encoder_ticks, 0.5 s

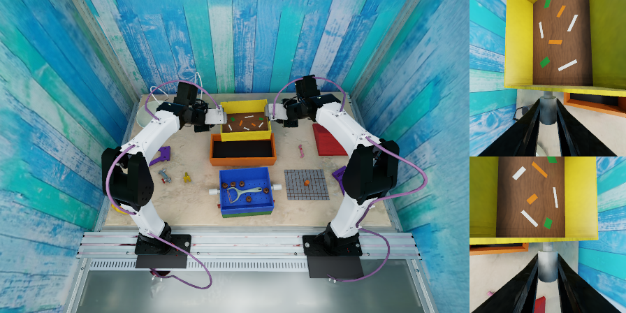R joints 15 107 92 -39 -22 -79, 452 -120 183, 43 50 -76, 86 4 51, 22. L joints -16 102 86 -35 20 73, 440 123 181, 46 -48 -74, -86 -5 -51, 22. Camera -108 22 852, 49 3 -87, 1 -100 -2
2217,3264,3095,1600,1799,1150,22,1868,3212,3023,1647,2274,2878,22

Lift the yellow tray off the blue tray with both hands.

2186,3454,3350,1531,1773,1132,0,1893,3412,3294,1567,2291,2914,0
